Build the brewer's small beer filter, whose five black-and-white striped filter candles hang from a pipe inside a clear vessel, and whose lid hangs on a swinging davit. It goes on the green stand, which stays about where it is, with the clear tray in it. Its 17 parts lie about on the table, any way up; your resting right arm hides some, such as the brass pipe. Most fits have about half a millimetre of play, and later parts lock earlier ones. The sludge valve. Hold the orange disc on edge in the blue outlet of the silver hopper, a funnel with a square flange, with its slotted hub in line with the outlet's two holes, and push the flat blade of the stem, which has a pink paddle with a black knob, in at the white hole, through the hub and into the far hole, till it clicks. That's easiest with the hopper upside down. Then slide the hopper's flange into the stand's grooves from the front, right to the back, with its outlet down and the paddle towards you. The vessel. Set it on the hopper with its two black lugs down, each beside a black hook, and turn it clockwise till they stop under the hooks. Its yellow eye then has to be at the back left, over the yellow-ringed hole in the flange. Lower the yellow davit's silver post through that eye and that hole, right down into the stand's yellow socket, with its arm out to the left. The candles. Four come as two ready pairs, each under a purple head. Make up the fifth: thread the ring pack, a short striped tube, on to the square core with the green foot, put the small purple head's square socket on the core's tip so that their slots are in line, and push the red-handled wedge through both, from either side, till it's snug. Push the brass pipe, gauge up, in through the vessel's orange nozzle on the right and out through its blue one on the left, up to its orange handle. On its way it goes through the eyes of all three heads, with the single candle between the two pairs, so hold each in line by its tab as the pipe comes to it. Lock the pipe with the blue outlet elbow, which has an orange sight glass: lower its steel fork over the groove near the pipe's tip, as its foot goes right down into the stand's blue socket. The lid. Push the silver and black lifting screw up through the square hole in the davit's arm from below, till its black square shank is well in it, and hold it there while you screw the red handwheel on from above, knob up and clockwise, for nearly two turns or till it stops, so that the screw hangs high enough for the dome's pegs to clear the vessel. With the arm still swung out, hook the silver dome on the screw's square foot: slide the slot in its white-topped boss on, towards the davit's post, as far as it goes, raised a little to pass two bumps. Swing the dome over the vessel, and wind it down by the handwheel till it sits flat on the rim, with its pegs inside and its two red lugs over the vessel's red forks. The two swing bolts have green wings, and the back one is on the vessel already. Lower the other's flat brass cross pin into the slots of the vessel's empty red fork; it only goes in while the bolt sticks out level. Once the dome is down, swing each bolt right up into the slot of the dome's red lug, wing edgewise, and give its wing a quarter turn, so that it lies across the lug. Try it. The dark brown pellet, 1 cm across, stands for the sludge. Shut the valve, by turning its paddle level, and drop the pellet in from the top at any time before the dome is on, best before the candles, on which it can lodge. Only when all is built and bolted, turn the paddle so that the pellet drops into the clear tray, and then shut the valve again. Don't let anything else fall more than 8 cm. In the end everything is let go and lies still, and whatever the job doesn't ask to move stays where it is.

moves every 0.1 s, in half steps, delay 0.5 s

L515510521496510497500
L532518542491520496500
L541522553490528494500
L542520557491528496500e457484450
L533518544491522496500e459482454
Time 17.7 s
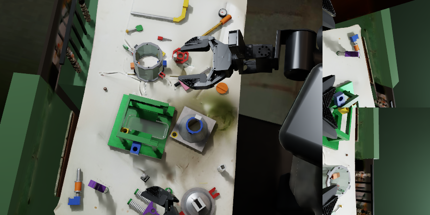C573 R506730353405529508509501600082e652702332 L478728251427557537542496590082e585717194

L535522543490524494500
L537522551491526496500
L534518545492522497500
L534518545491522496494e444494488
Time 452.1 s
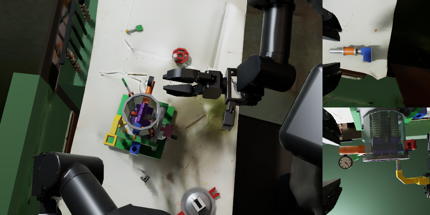C573 R497727337400502506498400505062e583687394 L433760268500600500400500498041e495654231

hold
hold
hold
hold
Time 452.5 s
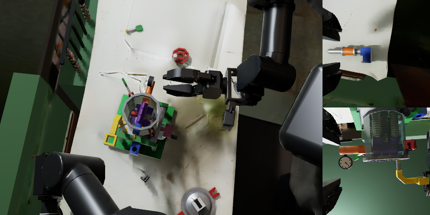C573 R497727337400502506498400505062e583687394 L433761268500600501400500498041e495656231

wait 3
L501522502
L504540503
L507546505
L505536504
L502522504
L502518504500500500494
L500518504500500500494
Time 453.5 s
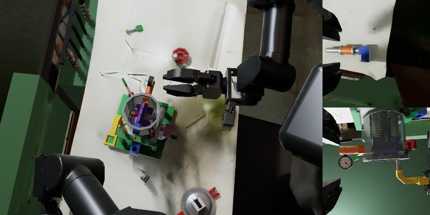C573 R497727337400502506498400505062e583687394 L433763267500600500400500497041e495658231

L502518504500500500495
L502516504
L501516502
L502516504
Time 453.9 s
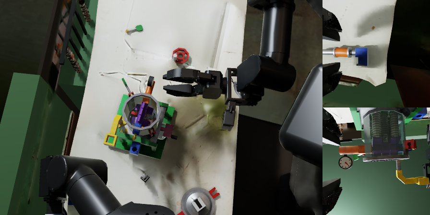C573 R497727337400502506498400505062e583687394 L434770268501600500400501497040e497663233

L501516502
L502510504
L501504502
hold
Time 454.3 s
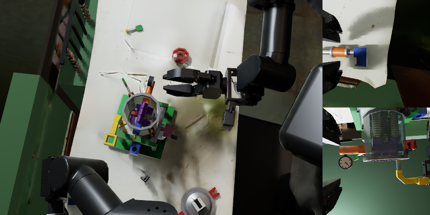C573 R497727337400502506498400505062e583687394 L434772268501600500400501497035e497665235

hold
hold
hold
hold
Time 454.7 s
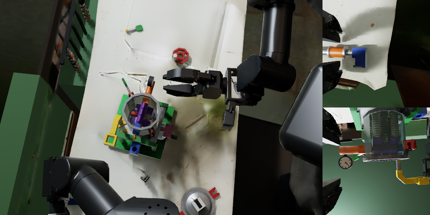C573 R497727337400502506498400505062e583687394 L434775268501600501400501497035e498667236

L500500500498500501472
L500500500500500500472
L500500500500500500479
L500500500500500500489
L500500500500500500489
L500500500500500500489
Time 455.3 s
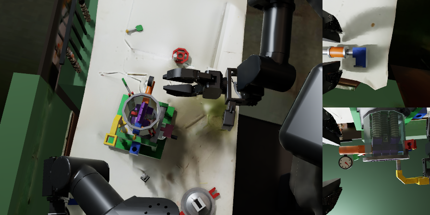C573 R497727337400502506498400505062e583687394 L434775268500600500400500497035e498667236

hold
hold
hold
hold
